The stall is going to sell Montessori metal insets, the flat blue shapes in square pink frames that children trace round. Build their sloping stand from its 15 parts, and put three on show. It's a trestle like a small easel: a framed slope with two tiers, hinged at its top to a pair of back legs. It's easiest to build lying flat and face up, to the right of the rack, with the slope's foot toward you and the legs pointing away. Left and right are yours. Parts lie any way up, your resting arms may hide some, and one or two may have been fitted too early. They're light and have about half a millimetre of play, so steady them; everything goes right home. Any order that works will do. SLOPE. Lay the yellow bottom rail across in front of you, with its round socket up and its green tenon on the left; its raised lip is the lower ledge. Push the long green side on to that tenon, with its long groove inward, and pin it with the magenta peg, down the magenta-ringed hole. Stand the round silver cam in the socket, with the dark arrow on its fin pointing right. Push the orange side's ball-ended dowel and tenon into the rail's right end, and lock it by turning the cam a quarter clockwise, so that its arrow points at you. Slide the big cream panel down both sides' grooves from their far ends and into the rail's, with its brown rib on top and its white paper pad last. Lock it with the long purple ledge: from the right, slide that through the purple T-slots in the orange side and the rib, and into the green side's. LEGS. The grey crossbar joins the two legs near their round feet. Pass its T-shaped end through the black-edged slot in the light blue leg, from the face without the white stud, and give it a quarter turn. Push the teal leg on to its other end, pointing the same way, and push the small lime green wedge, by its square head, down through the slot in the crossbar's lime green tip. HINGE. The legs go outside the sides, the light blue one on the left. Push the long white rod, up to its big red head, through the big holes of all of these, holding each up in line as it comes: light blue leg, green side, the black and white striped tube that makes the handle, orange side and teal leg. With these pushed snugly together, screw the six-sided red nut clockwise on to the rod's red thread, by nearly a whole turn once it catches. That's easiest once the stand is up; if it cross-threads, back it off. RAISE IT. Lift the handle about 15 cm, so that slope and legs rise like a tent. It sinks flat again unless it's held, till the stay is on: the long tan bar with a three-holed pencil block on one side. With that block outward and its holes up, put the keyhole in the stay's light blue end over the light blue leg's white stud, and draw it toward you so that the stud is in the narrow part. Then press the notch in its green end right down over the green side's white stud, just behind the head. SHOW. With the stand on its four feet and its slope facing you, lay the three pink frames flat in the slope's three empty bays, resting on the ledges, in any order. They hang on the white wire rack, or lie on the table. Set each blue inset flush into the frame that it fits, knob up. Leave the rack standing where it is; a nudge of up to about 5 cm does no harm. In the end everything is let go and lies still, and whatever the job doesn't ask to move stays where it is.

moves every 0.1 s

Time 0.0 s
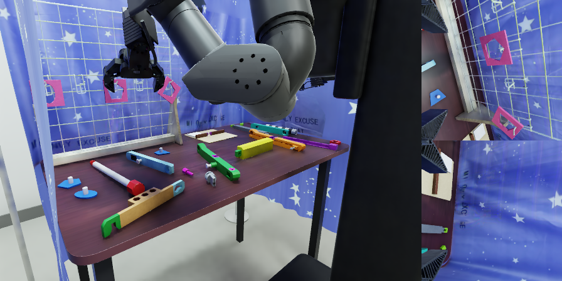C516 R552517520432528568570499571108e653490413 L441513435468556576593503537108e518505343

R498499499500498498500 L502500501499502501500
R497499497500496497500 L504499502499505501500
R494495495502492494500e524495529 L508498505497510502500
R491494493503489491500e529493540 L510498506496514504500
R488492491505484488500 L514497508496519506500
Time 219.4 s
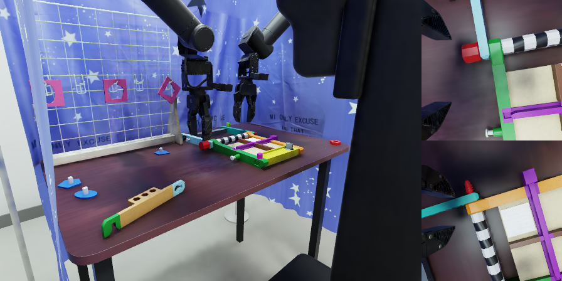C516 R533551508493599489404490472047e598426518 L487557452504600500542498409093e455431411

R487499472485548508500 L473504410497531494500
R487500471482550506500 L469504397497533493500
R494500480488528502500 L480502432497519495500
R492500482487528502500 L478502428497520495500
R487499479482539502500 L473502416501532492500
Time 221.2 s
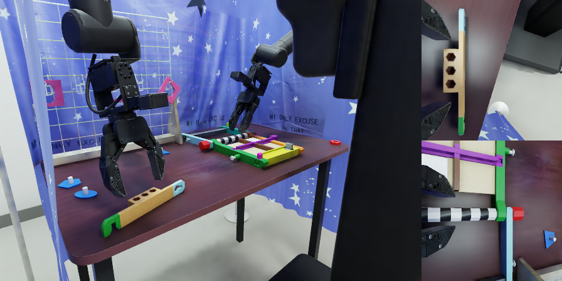C516 R523556489461586469439501579047e613445519 L462562370522596486443501418093e448416380

R493516495 L503512499
R491522493 L503512498
R492520491 L502507499
R493517493 L501503499
R495509496
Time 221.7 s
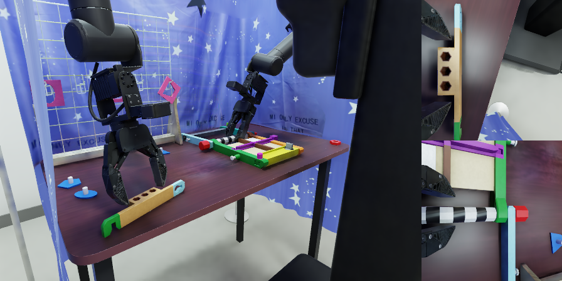C516 R519565486461587469439501579047e607450519 L463566370522596486443501418093e447419380

R498503499
hold
hold
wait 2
R500499499499500499460 L500500500500500501460
R500499499499500499460 L500500500500500501460
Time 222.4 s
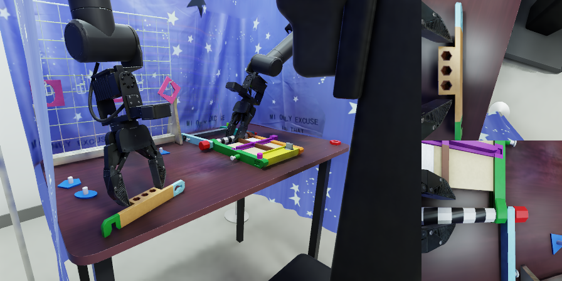C516 R519565486461586468439502579032e606451518 L462566370521597486443500418080e447419380

R500500501500500500462 L501499500500500500460
R500500501500500500476 L500500500500500500460
R500500501500500500476 L500500500500500500460
R501500501500500500476 L500500500500500500460
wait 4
R500498500 L500491500
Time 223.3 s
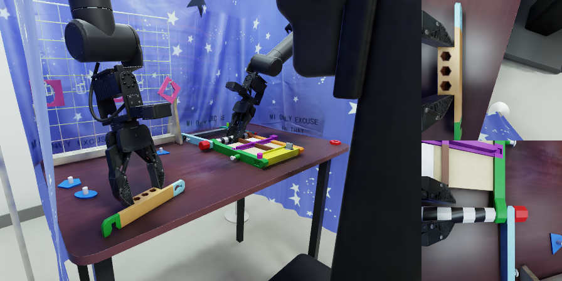C516 R519565486461586468439502579026e606450518 L463565370521597486443500418072e448418380

R500495500 L500482500
R500489500 L501480505500498500490
R499484500 L501482509500496500490
R498478500 L506487529499489501490
R497474500 L511492547499482502490
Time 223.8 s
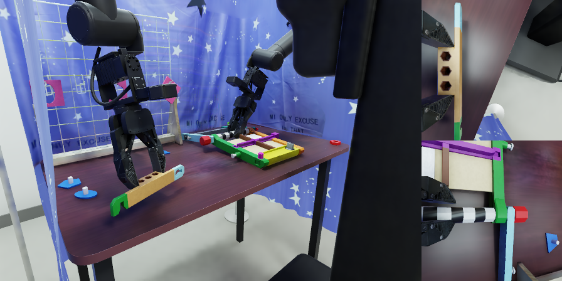C516 R520559486462587468439502579026e608446519 L464558377522597487455498411072e450412381

R496470500 L517492570499475501490
R496468500 L519491582498469501490
R496466501 L521490594498466501490
R495465501 L525489597498464500490
R495465501 L526489596497465499490
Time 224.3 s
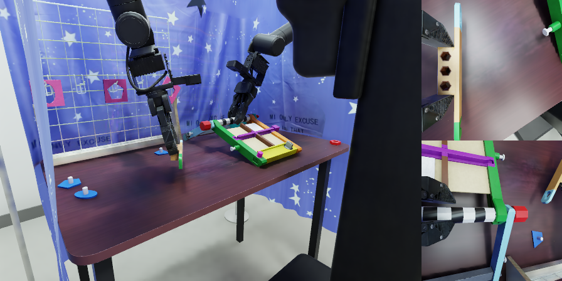C516 R520545486462587468439503579026e612438520 L474553420526597497517492402072e450413389

R495466500 L526489593497466498490
R496469500 L522491583497471498490
R496470500 L520492574498475498490
R496474501 L515495552498483498490
R495477501 L513497535499490499490
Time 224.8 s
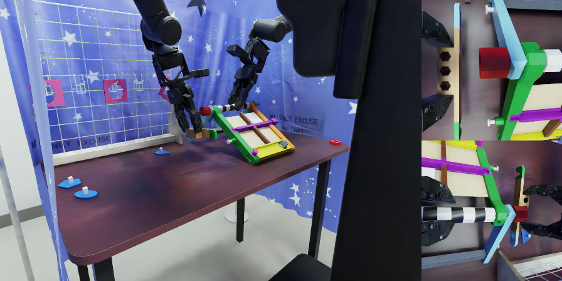C516 R520532486462587468439503579026e615432520 L484549455529596504559486421072e453418405

R496483500 L513499521499495500490
R496488499 L515499516
R497493499 L510500508
R497495499 L504500503
R497496499
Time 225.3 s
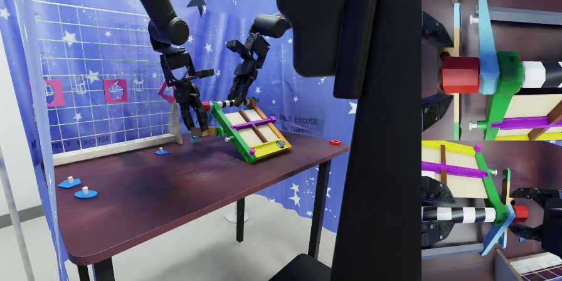C516 R520529486462587468439502579026e616430519 L488549460528596504561485422072e455419409

R497496499
R498497499
hold
hold
hold
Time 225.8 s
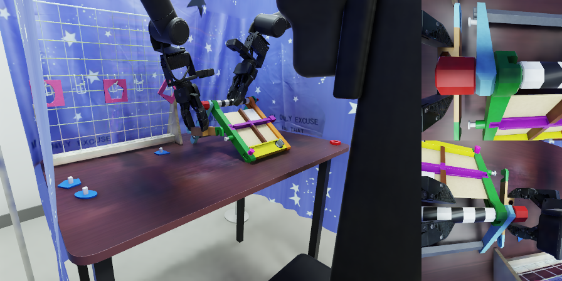C516 R519528486461587468439502579026e616430519 L488549460529596504561485422072e455419410

hold
L501500502500501499490
L502501504
L502501503
hold
hold
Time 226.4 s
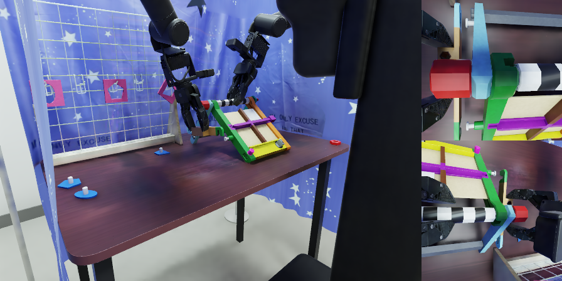C516 R519528486461586468439502579026e616430519 L488549461529596504560485422072e456420410

hold
L503500502
L505500504
L505500505
L504500504
L505500504
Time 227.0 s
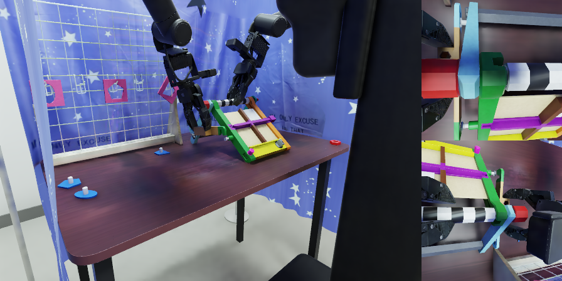C516 R519528486461586468439502579026e616430519 L491549462529595504560485422072e457420412

L507500506
L507500506
L504500504
hold
hold
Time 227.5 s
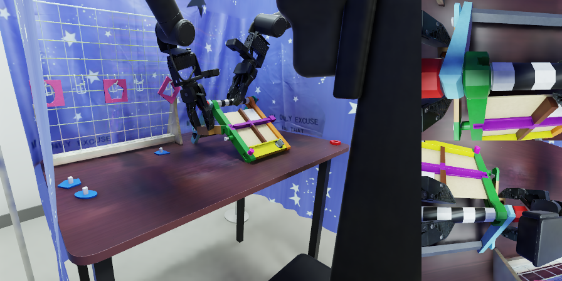C516 R519528486461586468439502579026e616430519 L493549464530595504560485422072e457420414

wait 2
L501500498
L503500495501500500490
L505499492
L505499491501501500490
L503503494505501503490
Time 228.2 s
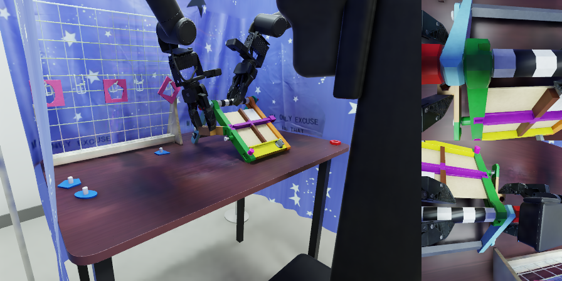C516 R519528486461586468439502579026e616430519 L494549462528596507560488421072e457420412

L501507496507500506490
L502509496507500506490
L503509497508500506490
L501505499505500503490
L501501498
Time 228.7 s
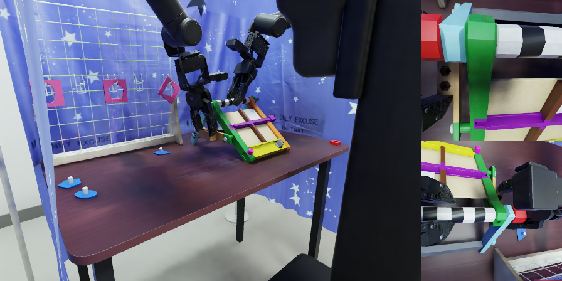C516 R519528486461587468439501579026e616430519 L495552462519596518561502421072e455421411

L501501498
L501501498
L501501498
L501501498
L501501498
L501501498
L501501498
L501501498
L501501498
L501501498
L501501498
R500501500500500500518 L501501498500500500517
R500501500500500500518 L501501498500500500517
R501501500500500500515 L501501498499501500514
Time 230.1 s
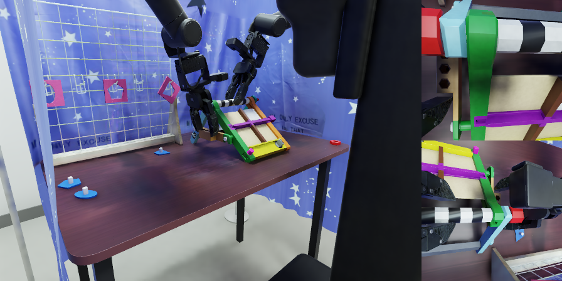C516 R519527486461586468438501579038e616430519 L495553461520596517561502420084e455422411

R503502502501500499507 L499499501500500500507
R502502502 L498499501
R501501502 L498500501
hold
hold
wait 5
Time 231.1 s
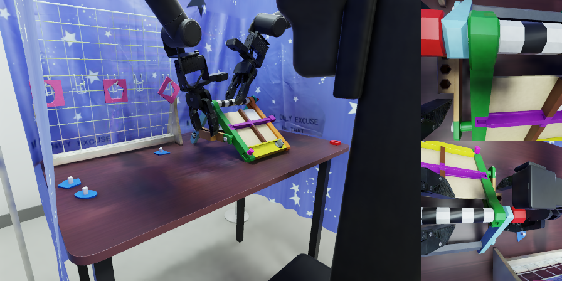C516 R519528486461587468438501579042e617429519 L495553461520596518561502420087e455421409

R505491504500500500516 L499491499
R509481507500500500516 L497483497
R512475509500501500512 L494474499504500495500
R514475509501501499505 L493469501508500490500
R531487504505501492500 L488456503515500483500
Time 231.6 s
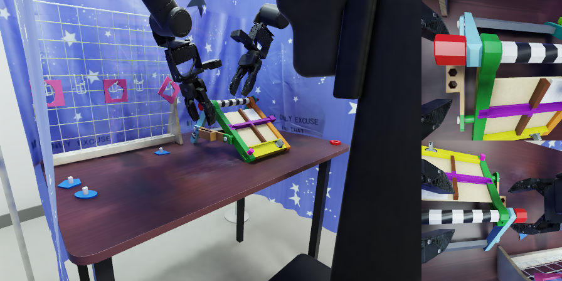C516 R526520490465589470439502579057e622424518 L493541462531591526560502420087e451418397

R546498499508501486500 L486444505520500477500
R567504495512502478500 L483449505518498479500
R583506495516503473500 L485458505515498483500
R596506493519502469500 L491477503508499491500
R603507493520503466500 L495494501502498498500
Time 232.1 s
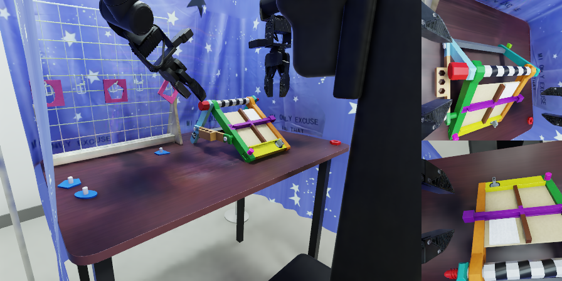C516 R567523487507600496448507585057e614416516 L487521464554571546561505421087e447423368

R606511494521502465500e431470489
R611514497523503464500e414478482
R605534500522503467500
R593552499519502471500
R571565493511502478500
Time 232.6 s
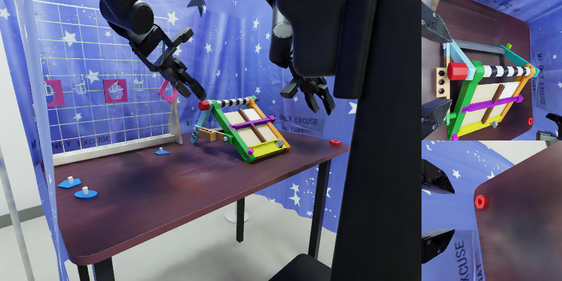C516 R613540486556578528455500590057e577422511 L488521464554571546561505421087e447423367

R550570492506501485500e475600493
R525558493503500493500e499576496
R512543491500501497500
R504522494
R501507496e505509501
